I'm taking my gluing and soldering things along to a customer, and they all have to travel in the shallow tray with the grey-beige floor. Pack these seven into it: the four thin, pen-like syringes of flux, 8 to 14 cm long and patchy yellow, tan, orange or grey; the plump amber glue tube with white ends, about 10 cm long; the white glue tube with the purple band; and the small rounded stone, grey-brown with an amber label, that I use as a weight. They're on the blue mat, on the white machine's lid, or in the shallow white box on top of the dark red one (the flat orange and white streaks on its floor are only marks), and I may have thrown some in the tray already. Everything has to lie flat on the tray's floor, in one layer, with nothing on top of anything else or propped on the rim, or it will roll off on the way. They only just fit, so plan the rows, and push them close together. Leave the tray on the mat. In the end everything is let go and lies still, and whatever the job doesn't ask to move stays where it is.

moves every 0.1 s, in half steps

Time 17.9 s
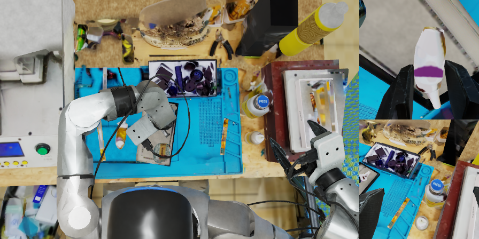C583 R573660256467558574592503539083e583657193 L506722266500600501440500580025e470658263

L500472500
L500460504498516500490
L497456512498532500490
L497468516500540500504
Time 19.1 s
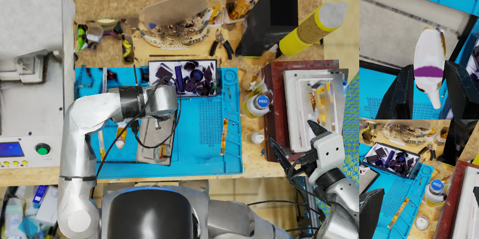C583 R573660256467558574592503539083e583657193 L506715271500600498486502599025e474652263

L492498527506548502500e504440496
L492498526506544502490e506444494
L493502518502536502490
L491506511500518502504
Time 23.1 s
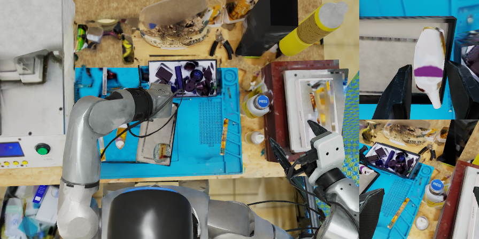C583 R573660256467558574592503539083e583657193 L505722276500600500514500599028e479644262

hold
L500500500500500500492
L500500502500500500491
L500500500500500500495
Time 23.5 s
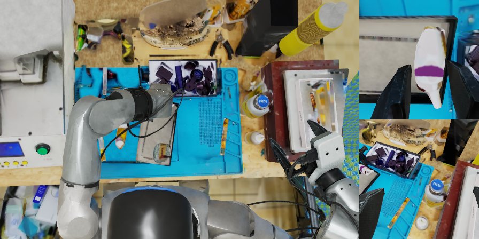C583 R573660256467558574592503539083e583657193 L505722276500600500513500599029e479643262

hold
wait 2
L500486500
L500470500
L488460505498484500500
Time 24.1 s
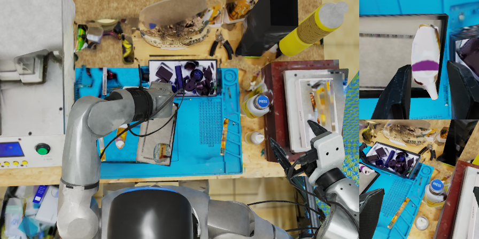C583 R573660256467558574592503539083e583657193 L505719277500600502513498599029e478641262

L473460506498464500500
L459476511496446500500e474478498
L453492515496436500500e474490500
L446502520498430500500
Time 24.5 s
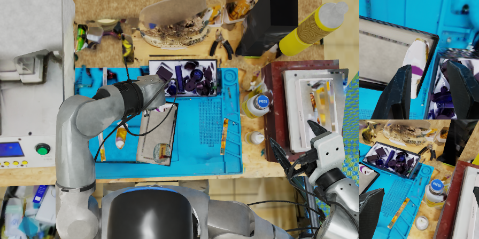C583 R573660256467558574592503539083e583657193 L498715280499600501483499598029e474638262

L444502522498426500500
L442504520496426500500
L444504520496428500500
L444504520498428500500
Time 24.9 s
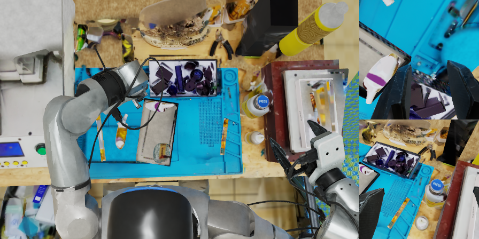C583 R573660256467558574592503539083e583657193 L490715283499600501448499585029e468639262

L449506518496428500500
L446506520496426498500
L446504520496428498500
L446504522498426498500
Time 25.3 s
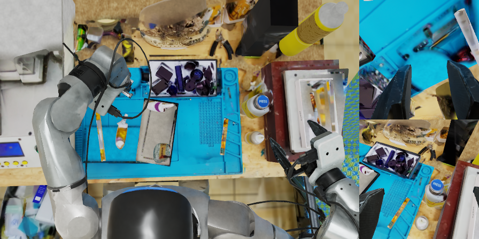C583 R573660256467558574592503539083e583657193 L480716287499600501417499556029e463641262

L448504520498428498500
L452504521498432498500
L457504519498438498500
L465502516498450498500
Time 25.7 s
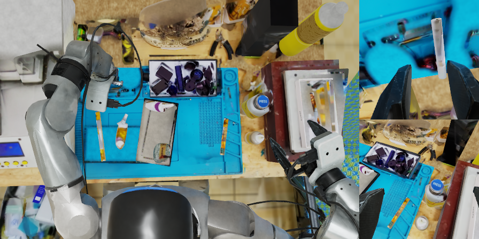C583 R573660256467558574592503539083e583657193 L472716290498600500402498519029e459644262

L471502512498460498500
L483502507498476498500
L492502501498488498500
L496502500
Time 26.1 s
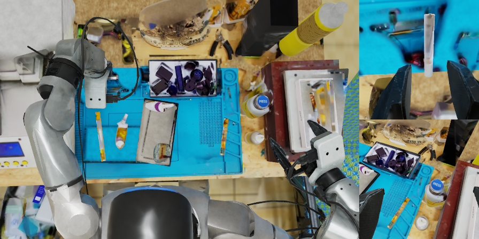C583 R573660256467558574592503539083e583657193 L469716292499600500400499504029e458645262

L496502498
L496502498
L498502498
hold
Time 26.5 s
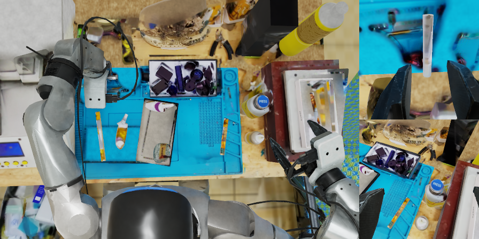C583 R573660256467558574592503539083e583657193 L469716292499600499400499503029e458645262

hold
hold
hold
L498522500
L498546502502498500500
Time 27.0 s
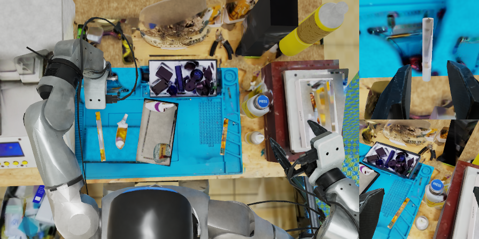C583 R573660256467558574592503539083e583657193 L468719291499600498400499501029e458646262

L498548504
L499534508
L502520506
L502514506
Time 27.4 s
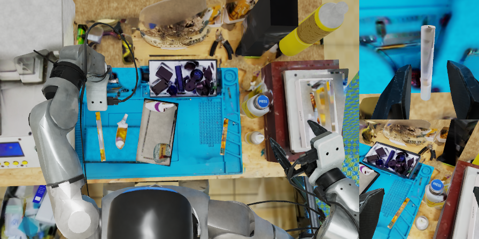C583 R573660256467558574592503539083e583657193 L468725291499600499400499501029e459651262

L502506504502502500486
L500502504502502500486
L500500502500502500492
hold
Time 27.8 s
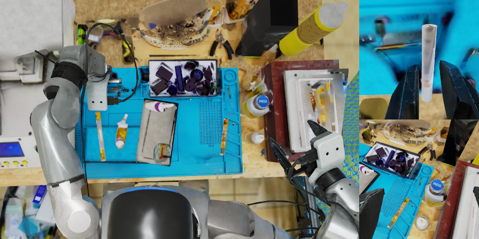C583 R573660256467558574592503539083e583657193 L468726292499600499400499501016e459651262

hold
hold
L502500500500500500490
L502500500500500500490
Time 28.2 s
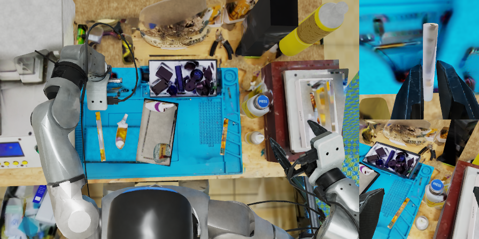C583 R573660256467558574592503539083e583657193 L468725292499600500400499501010e459651262

hold
hold
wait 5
L502484500
L500468500
